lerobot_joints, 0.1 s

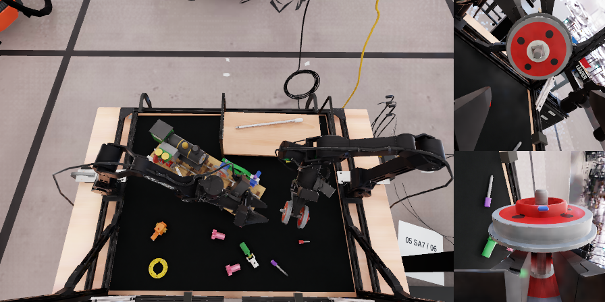R joints -7 75 50 -48 -61 -162, -120 -198 204, -85 25 -46, -45 10 89, 16. L joints -10 116 64 44 6 -47, -117 -100 194, -27 -95 -13, -67 9 74, 77. Camera -297 6 1043, 41 1 -91, 1 -100 -1
{"right_j1.pos": -7.3, "right_j2.pos": 75.0, "right_j3.pos": 50.1, "right_j4.pos": -48.3, "right_j5.pos": -61.2, "right_j6.pos": -162.1, "right_grip.pos": 20, "left_j1.pos": -9.9, "left_j2.pos": 115.7, "left_j3.pos": 64.3, "left_j4.pos": 43.5, "left_j5.pos": 5.9, "left_j6.pos": -47.1, "left_grip.pos": 97}

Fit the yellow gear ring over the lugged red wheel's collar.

{"right_j1.pos": -7.3, "right_j2.pos": 75.0, "right_j3.pos": 50.1, "right_j4.pos": -48.3, "right_j5.pos": -61.2, "right_j6.pos": -162.1, "right_grip.pos": 0, "left_j1.pos": -11.3, "left_j2.pos": 112.9, "left_j3.pos": 62.3, "left_j4.pos": 39.5, "left_j5.pos": 4.1, "left_j6.pos": -47.7, "left_grip.pos": 100}
